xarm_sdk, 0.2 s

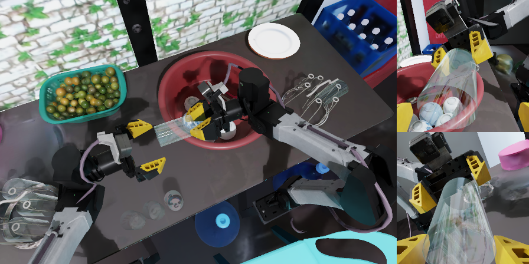R 279 -85 289, 8 99 -7, 90 -10 -43, 55. L 268 25 293, 1 -100 -1, -100 -1 -1, 93. Camera 41 4 808, 37 -17 -91, -41 -91 0
right.set_servo_cartesian([278.6, -85.3, 289.4, -99.3, -63.9, 4.1])
right.set_gripper_position(495)
left.set_servo_cartesian([268.1, 25.0, 293.3, -112.1, -89.1, -157.0])
left.set_gripper_position(836)

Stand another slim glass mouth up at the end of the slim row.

right.set_servo_cartesian([266.3, -53.3, 287.1, -96.3, -57.9, 4.7])
right.set_gripper_position(395)
left.set_servo_cartesian([268.4, 28.3, 286.0, -238.6, -89.2, -31.1])
left.set_gripper_position(848)
